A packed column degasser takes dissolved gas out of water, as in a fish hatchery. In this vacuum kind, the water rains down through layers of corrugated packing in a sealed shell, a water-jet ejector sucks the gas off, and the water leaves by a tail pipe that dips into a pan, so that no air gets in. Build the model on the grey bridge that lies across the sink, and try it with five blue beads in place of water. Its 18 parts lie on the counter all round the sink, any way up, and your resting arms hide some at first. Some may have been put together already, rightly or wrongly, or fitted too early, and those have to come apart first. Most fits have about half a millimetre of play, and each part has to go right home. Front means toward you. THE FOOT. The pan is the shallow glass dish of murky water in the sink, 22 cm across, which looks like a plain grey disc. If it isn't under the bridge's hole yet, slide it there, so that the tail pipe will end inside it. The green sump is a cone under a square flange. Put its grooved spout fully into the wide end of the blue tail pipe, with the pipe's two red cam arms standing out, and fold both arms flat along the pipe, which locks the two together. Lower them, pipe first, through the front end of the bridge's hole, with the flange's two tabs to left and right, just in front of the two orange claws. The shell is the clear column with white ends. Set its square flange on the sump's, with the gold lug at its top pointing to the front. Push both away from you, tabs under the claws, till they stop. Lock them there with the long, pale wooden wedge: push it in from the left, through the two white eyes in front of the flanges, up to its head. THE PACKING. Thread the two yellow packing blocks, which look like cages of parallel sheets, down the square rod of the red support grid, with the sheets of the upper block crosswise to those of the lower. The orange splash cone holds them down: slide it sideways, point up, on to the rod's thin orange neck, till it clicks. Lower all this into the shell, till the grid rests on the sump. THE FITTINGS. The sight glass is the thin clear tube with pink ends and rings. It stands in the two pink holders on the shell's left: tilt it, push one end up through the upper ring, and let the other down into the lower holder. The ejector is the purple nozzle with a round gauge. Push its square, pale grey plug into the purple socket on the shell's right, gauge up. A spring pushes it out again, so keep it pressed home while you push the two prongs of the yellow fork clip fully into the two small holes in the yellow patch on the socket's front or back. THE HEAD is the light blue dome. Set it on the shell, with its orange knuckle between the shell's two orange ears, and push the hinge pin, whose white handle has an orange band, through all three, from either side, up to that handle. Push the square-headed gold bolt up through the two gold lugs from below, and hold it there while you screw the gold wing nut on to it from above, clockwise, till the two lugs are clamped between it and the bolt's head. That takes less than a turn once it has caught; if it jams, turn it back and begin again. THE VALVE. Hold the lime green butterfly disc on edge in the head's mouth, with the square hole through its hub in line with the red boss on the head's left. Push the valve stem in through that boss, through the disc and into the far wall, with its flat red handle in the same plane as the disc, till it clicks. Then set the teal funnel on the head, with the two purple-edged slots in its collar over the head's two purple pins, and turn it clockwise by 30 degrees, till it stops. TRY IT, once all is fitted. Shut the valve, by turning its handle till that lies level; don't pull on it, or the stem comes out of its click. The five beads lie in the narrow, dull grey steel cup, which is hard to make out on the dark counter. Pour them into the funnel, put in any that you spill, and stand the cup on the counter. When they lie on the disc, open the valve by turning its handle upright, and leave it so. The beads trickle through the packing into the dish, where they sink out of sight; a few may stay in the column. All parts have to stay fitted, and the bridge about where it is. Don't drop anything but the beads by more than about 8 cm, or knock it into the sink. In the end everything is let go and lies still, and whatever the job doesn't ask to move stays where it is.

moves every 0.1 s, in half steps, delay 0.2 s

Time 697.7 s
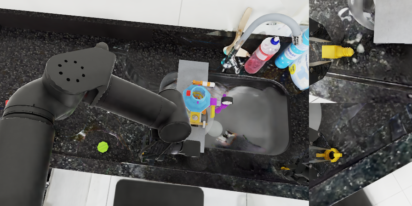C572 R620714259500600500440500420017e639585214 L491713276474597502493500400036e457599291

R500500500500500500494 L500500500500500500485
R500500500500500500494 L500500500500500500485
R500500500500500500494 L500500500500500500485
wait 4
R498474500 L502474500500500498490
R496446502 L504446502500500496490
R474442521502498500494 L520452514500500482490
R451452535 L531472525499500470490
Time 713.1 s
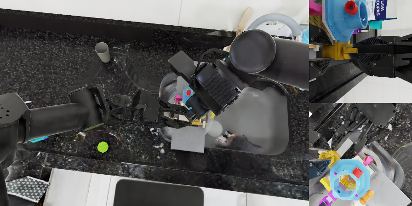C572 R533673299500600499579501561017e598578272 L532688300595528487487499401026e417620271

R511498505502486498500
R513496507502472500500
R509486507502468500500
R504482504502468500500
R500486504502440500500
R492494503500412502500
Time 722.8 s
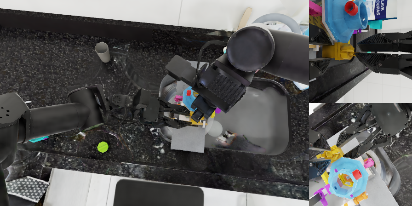C572 R536671300502600501559498581017e597576273 L532688300595528487486499401026e417620271

R487494491498386502500
R497488494500368498500e516380482
R509484487497350494500e522378476
R521484474497338488500e523392471
R533486472499336486500e525414471
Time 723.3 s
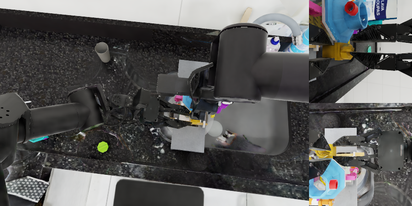C572 R531672303496600503505498600017e596572273 L532688300595528487487499401026e417620271

R543492467498342482500e522442476
R549502471498356482500e514470484
R540504484501368488500
R530504495501378492500
R520502498499386494500
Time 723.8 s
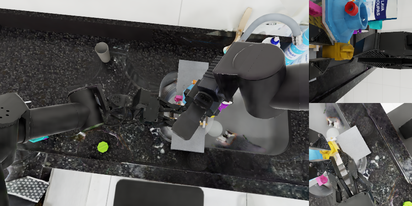C572 R531670299497600501414497551018e599560269 L532688300595528487487499401026e417620271

R510500501500392496500e470516519
R504498504500400498500e468524522
R494500501498404500500
R492498501498404500500
R490498499498406500500
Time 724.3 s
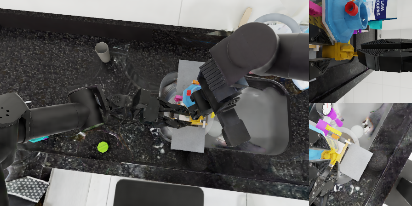C572 R536671299500600500410500456018e594561272 L532688300595528487487499401026e417620271

R490498497498446502500
R487498491498486502500e500518504
R496500496
R496500496
hold
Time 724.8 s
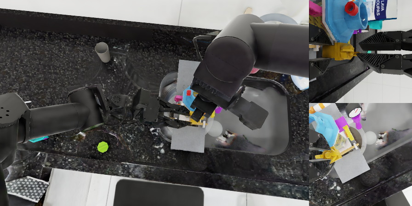C572 R535670299500600500442500418018e589565275 L532688300595528487487499401026e417620271

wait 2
R500502500500488500500
R500504502500478500500
R496504498498474500500
R494504499498474500500
R494508497500486502500
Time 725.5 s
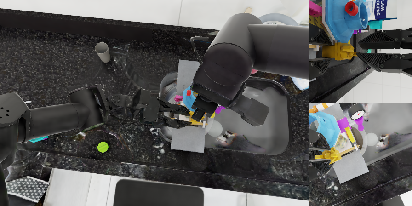C572 R536671300500600500449500414018e589566275 L532688300595528487487499401026e417620271

R495514494e496494500
R500510498e494488501
R504506502
R500508502
R500508500500514500500
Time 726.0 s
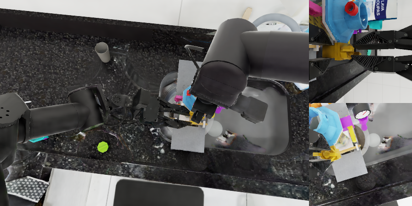C572 R535673299499600499458499409018e588567276 L532688300595528487487499401026e417620271

R500504500500530498500
R502502504500536498500
R503502506502536500500
R505500506502536500500
R506500503500536500500
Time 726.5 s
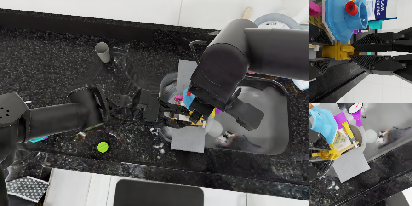C572 R534674299500600499441499419018e588567276 L532689300595528487487499401026e417620271

R506500501500536500500
R504500502500538500500
R504500500500538498500
R500500500500500500500
R500500500500500500500
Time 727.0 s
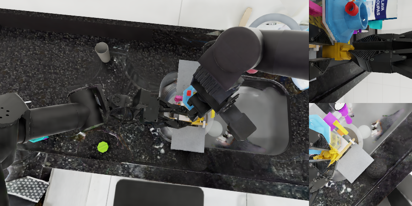C572 R534674299499600500418499443018e591566274 L532689299595528487487499401026e417620271

R498498500500508498500
R500500500500506500500
hold
hold
R500500500500500500505 L500500500500500500514
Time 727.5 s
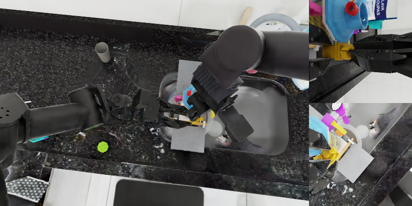C572 R535674299500600500416500446019e591566274 L532689299595528487486499401026e417620271

R500500500500500500505 L500500500500500500506
hold
hold
hold
hold
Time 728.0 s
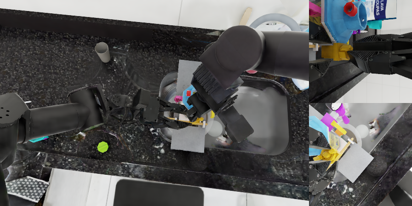C572 R534674299500600499416500446023e592565274 L532688299595528487487499401032e416620271

hold
R500478502 L478496502
R500456502 L456488507
R492448503503506508500 L434490505505502506500
R486454503503514514500 L428496500509508511500
R482478504504520522500 L429508492514514521500
R476498505505524526500 L434516489519518524500
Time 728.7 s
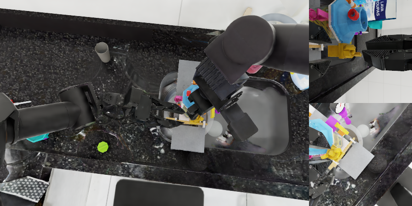C572 R533667299497600500414497449023e594562272 L523687300594530485485501401032e411617269

R475508497503526528500 L438514485521520526500
R475510493503526528500e563544469 L436516485521520526500
R475510495503526528500e561546465 L436512485519520524500e466468486
R475510493501524528500 L438514487519520526500e468474483
R475510493501524528500 L440512486521520524500
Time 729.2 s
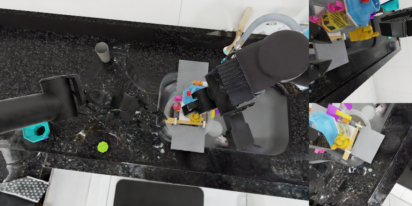C572 R527666301475597508408479468023e608567265 L507691295582552477466511407032e403607269

R475510495503526528500 L440512484521520524500
R475512493503526528500 L438514485519520526500
R475512493501526528500 L440514482519520526500
R475512493501526528500 L440514482519520524500
R475510493503524528500 L438514481519520524500
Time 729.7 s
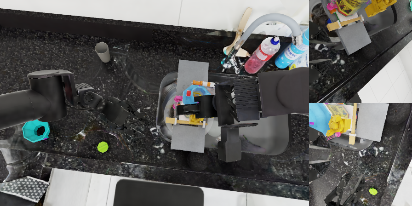C572 R521667301457588518410459486023e618576257 L494695291565572474448517416032e397600266

R475512491501524528500 L438516483519520526500
R477512490501526528500 L440514482519520526500
R477514490501526526500 L442514480519520524500e479494474
R477516488501524526500 L439516478519520524500e479498472
R475516489501524528500 L439518476517520524500
